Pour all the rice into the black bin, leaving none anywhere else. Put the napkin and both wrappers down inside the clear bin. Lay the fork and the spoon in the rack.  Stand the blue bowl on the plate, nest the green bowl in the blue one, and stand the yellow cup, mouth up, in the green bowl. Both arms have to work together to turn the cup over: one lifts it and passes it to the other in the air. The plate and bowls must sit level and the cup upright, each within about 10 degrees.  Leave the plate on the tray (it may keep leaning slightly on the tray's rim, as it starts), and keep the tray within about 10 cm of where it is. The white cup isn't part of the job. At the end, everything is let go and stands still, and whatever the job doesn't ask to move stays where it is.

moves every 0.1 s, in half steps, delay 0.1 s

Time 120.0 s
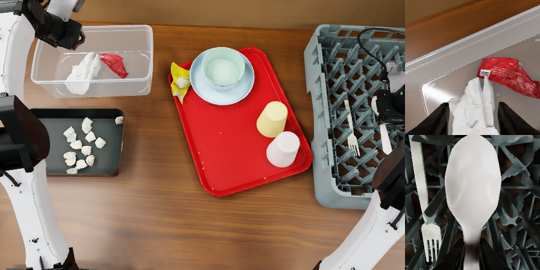C566 R610683335499600505600501498013 L418670391508587549594510466040

R498526498
R498514498
R498508500
R498508500
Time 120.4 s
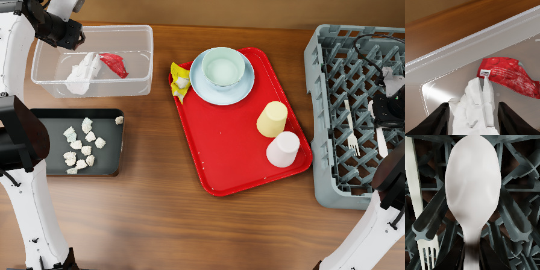C566 R610686335499600504600501498013 L418670391508587549594510466040

R498508500
R498506500
hold
hold
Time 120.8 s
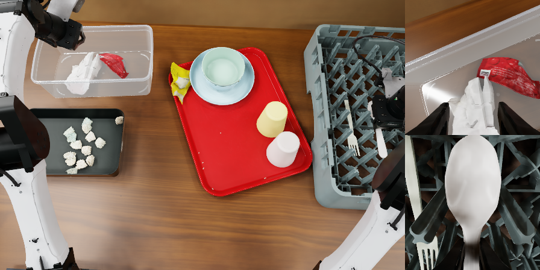C566 R610686335499600504600501499013 L418670391508587549594510466040

R500502502500500500514
R500502502500500500508
hold
hold
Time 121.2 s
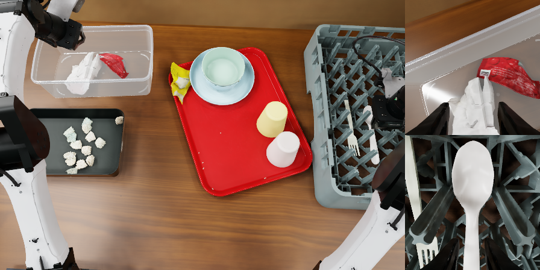C566 R610686335499600505600501499021 L418670391508587549594510466040

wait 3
R500484500502500500500
R500466500504500498500
R500442502
R502420504508500496500
R507408512512500493500
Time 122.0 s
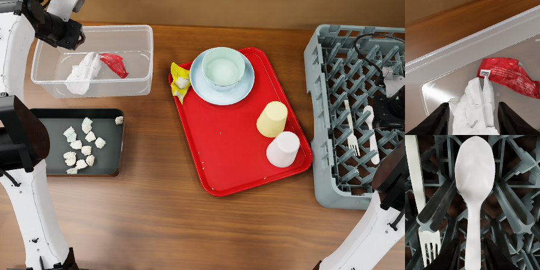C566 R610682334499600504600501499021 L418670391508587549594510466040

R507406512514500493500
R507422510512500493500
R504440506508500496500
R502462504
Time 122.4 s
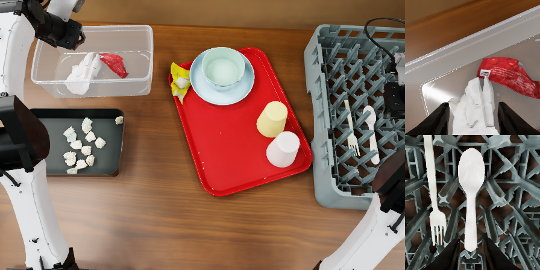C566 R610671335501600509600499499021 L418670391508587549594510466040

R502476504
R502486502
R502488502
R502488502
R500486502
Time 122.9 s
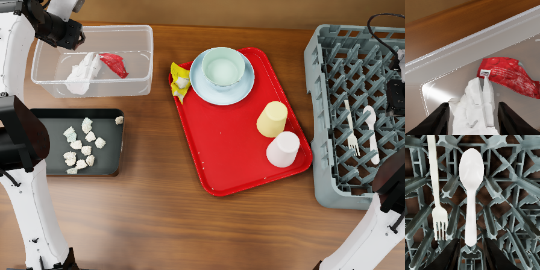C566 R610669335501600509600499499021 L418670391508587549594510466040

R502490502
R500494502
hold
hold
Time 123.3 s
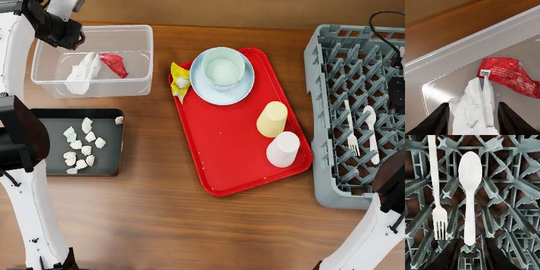C566 R611668336502599510600498499021 L418670391508587549594510466040

hold
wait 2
L519500491
L541500479500500504500
L573500451497498510500
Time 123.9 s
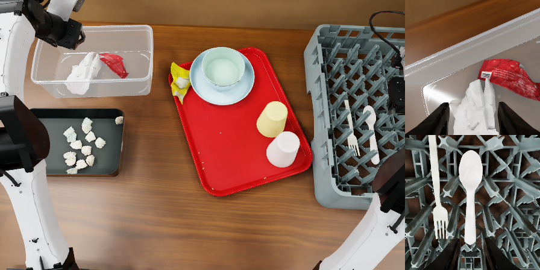C566 R610667335502600510600498499021 L419672392508587549594511467040

L608482433497498514500
L630464428503498518507
L628460426505494520507
L615472421501490522507
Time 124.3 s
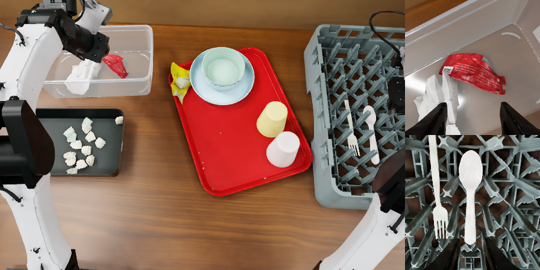C566 R610667335502600510600498499021 L440671382504587548591516462046

L607484419499486522500
L603490421502484524505
L603488423504484524500
L602490427506484526505
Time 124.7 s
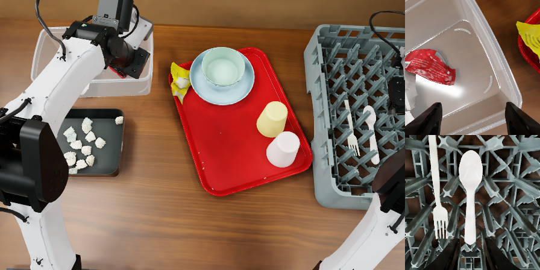C566 R610667335502600510600498499021 L462671370496588547589525462053

L598496428506484526500
L592520438504482528505
L587542452506482528500
L558574492505484522500
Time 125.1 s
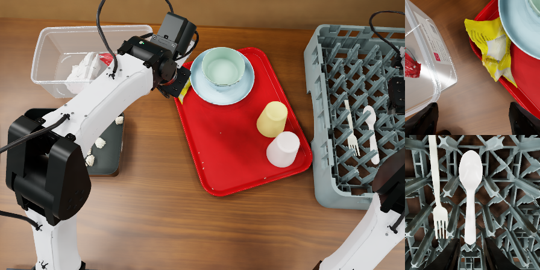C566 R610667335502600510600498499021 L482673360485587548586535463059

L529598518505486516500
L500580530505488510500
L486552527504490508500
L483522517504492506500
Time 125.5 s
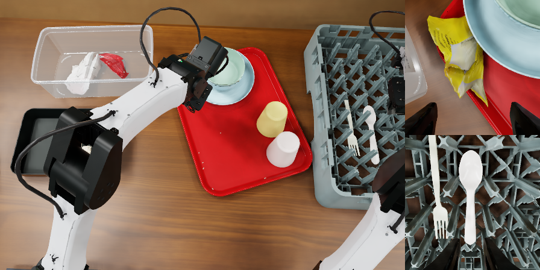C566 R610667335502600510600498499021 L488688362480586547585538465059

L483506511504492506500
L484502507504494506500
L486502507504494506500
L486502507504494506500
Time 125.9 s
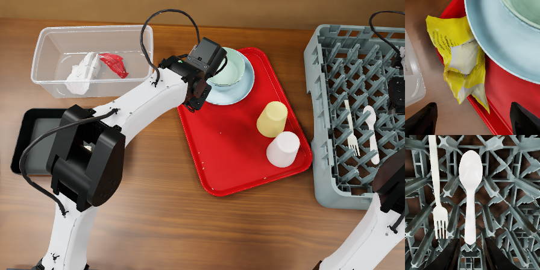C566 R610667335502600510600498499021 L488688363480586547586538466059

L486502505504494506500
L488504505502494506500
L490504503500496504500
L494504500
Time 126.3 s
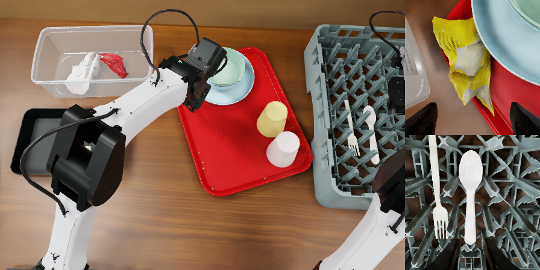C566 R610667335502600510600498499021 L486689364477585548586541469059

hold
hold
hold
hold
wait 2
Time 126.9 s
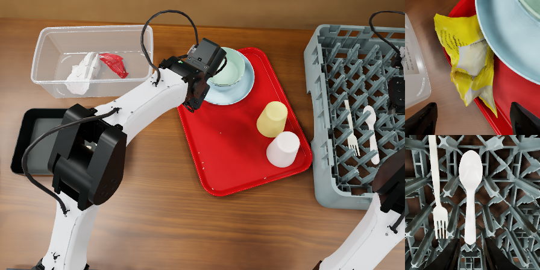C566 R610667335502600510600498499021 L486689364476585548586541469059

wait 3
L499512508
L495524516
L492538525
L488548529
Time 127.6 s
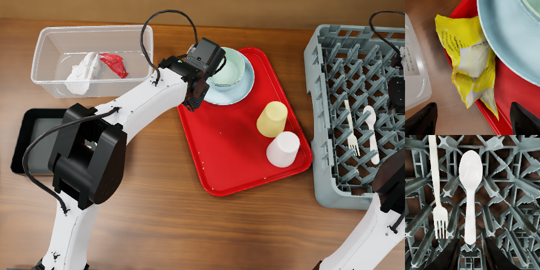C566 R610667335502600510600498499021 L485690366476584548586541471059

L490550527
L494548524
L499538522
L501534518
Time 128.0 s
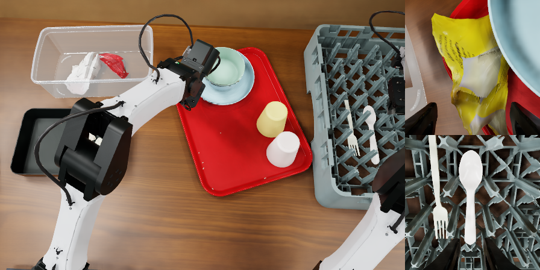C566 R610667335502600510600498499021 L482697370475584548586542471059

L505524512
L506516506
L508510503
L508508503
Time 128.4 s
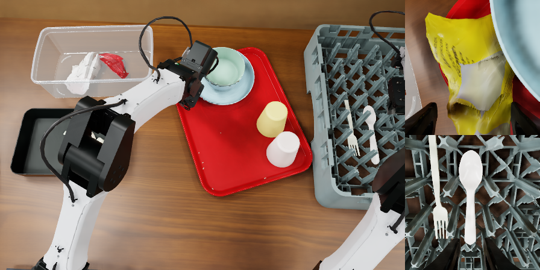C566 R610667335502600510600498499021 L482699371475584548586542471059

L508508503
L508510503
L506510502
L504508500
hold
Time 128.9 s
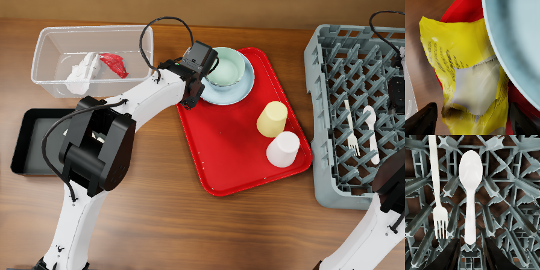C566 R610667335502600510600498499021 L483700371476585547586541469059

hold
hold
hold
L498500500502498500495
L498500500502498500495
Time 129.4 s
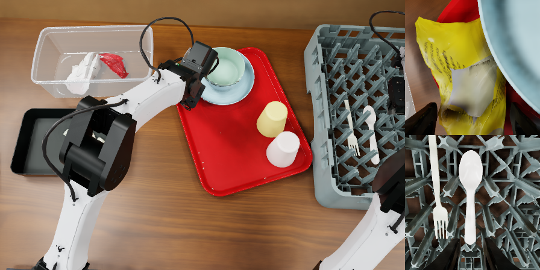C566 R610667335502600510600498499021 L483700371477585548586541469057

L498500498500498502494
L496502496498498502494
L496500496500500502494
L498500496500500502494
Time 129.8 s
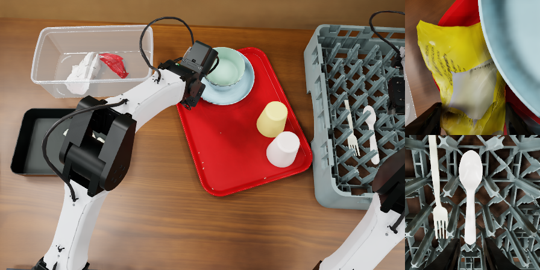C566 R610667335502600510600498499021 L483700371477585548586541469048

L496502496498500502494
L496502496498500502494
L496500496500498502494
L498500498500500502494
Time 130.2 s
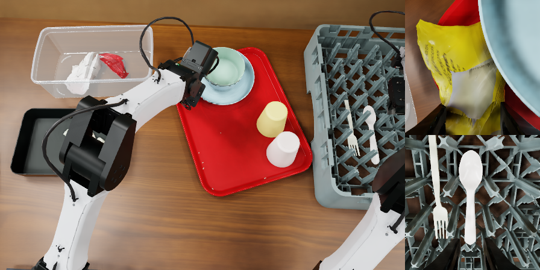C566 R610667335502600510600498499021 L483700371477585548586541469039

L498500498500500502494
L498500498500500500494
L498502498500500500494
L498502496500500500494
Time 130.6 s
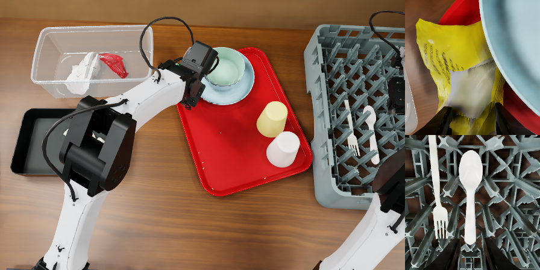C566 R610667335502600510600498499021 L483700371477584548586541469033

L498500496500500500495
L498500498500500500495
L484486503500500500507
L470470508
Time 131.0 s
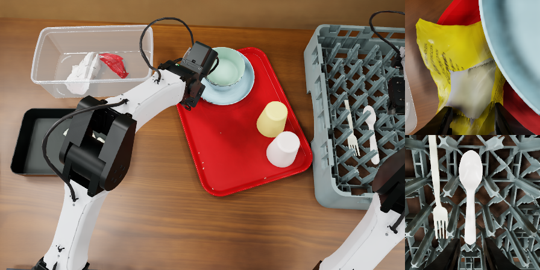C566 R610667335502600510600498499021 L483701371477585548586541469033

L472440508
L474410506
L485378513
L500352524512500495500
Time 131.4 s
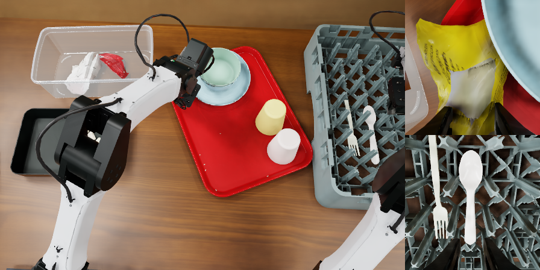C566 R610667335502600510600498499021 L478697368473587541584542466033

L508324532521500491500
L508308532525500488500
L488326535527508484500
L472354540525516482500
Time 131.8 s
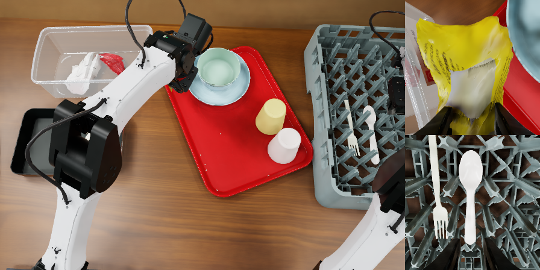C566 R610667335502600510600498499021 L478676371475585546585542468033

L460398535519530481500
L464438528513544481500
L471474516505554484500
L477492512501562484500
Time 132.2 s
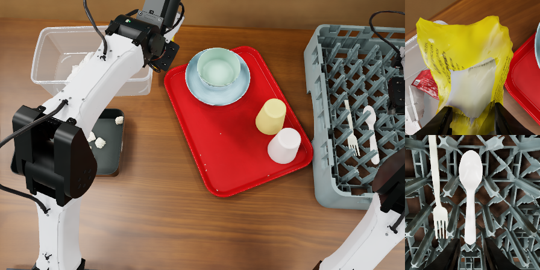C566 R610667335502600510600498499021 L468666378487582556584539463033

L477500515503564482500
L475498518505566480500
L475494518509568477500
L479492519511568477500
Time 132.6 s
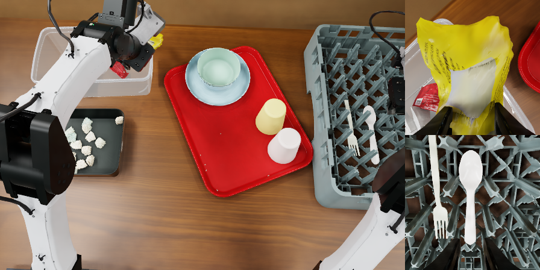C566 R610667335502600510600498499021 L458671382507583556575533443032

L483498519511568477500
L485508521511570477500
L488520527510570475500
L488520529510570475500
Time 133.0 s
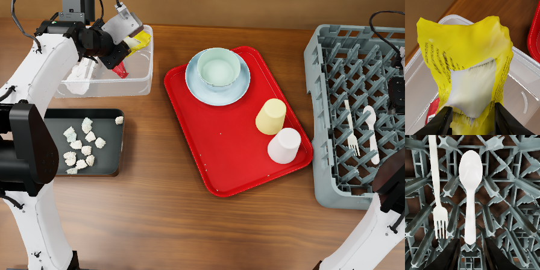C566 R610667335502600510600498499021 L449675385528581552560527425032

L492514529514568473500
L494508530520568473500
L502526526515552477500
L504546524509536481500
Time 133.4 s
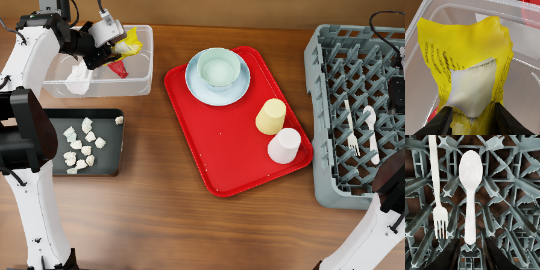C566 R610667335502600510600498499021 L442683388548578541541522412032

L515558515507522486500
L521562511507516488500
L520548505507512490500
L520546497501510490500
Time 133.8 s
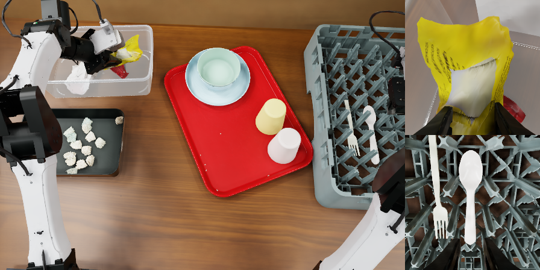C566 R610667335502600510600498499021 L441693390551576540536524410032

L520534495499508488500
L518522495499506488500
L518512495499506488500
L518508495499506490500
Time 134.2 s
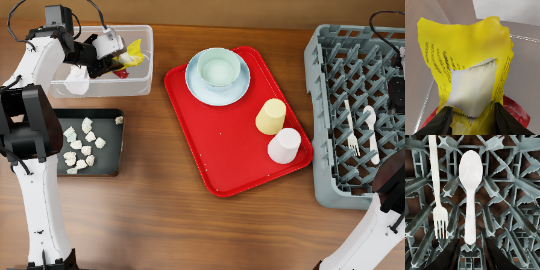C566 R610667335502600510600498499021 L442696390552576540535523409032

L518506497499506490500
L516506497499506490500
L516506497499506490500
L512502499500504494500
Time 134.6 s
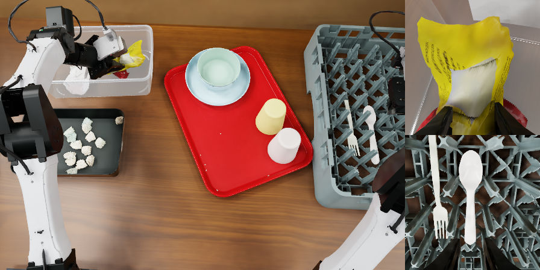C566 R610667335502600510600498499021 L443697389555575538534522409032

L506498502
L502494502
L500494504
L500494504
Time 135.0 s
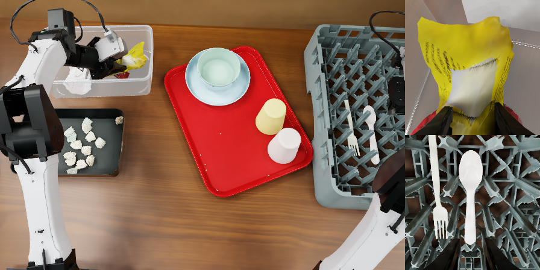C566 R610667335502600510600498499021 L444698389556574538534521408032

L500494504
L498494504
L498494502
L498496502
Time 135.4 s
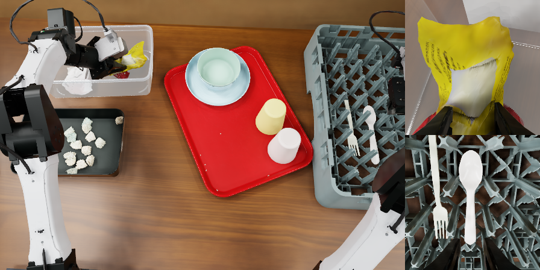C566 R610667335502600510600498499021 L444697389556573538534521408032

hold
L498496502
hold
hold
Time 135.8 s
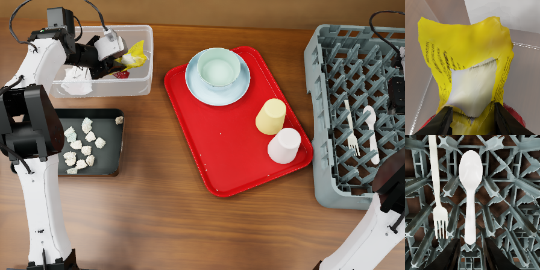C566 R610667335502600510600498499021 L444697390556573538534522408032

hold
hold
hold
hold
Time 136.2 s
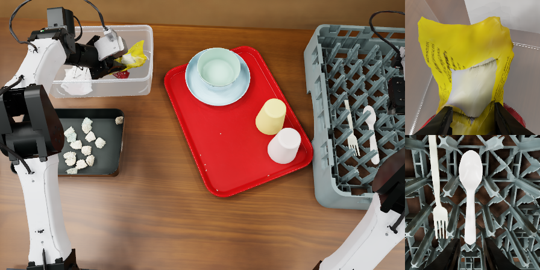C566 R610667335502600510600498499021 L444697390556573538534522408032

L498500500500500500525
L498500500500500500525
L500500500500500500513
hold
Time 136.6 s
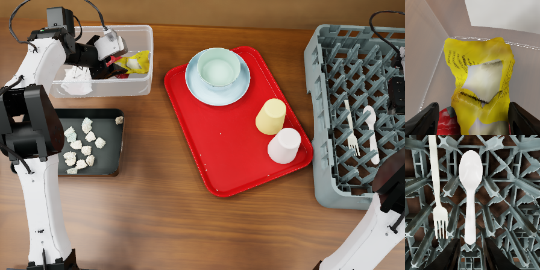C566 R610667335502600510600498499021 L444697390556573538534522408056

hold
hold
L498480498
L494460496502500500500
L490420499508500499500
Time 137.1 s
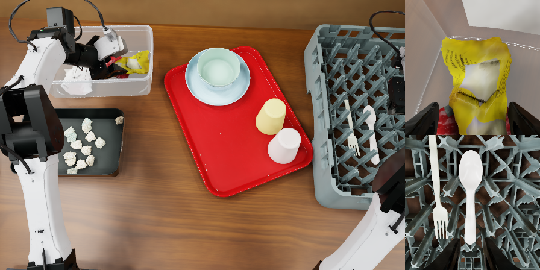C566 R610667335502600510600498499021 L444696389556574537534520408056

L486386499512500499500
L482354503518500501500
L479326509524500500500
L483340509526500500500
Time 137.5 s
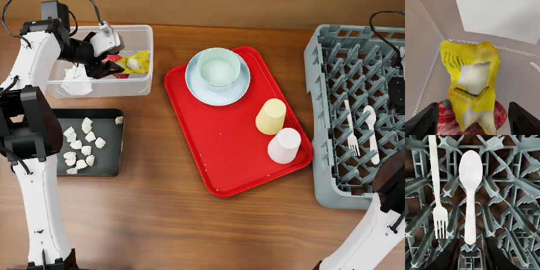C566 R610667335502600510600498499021 L442686387556575535534517408056

L487370509524500500500
L494414502516502499500
L498440500512502497500
L498454500510502497500
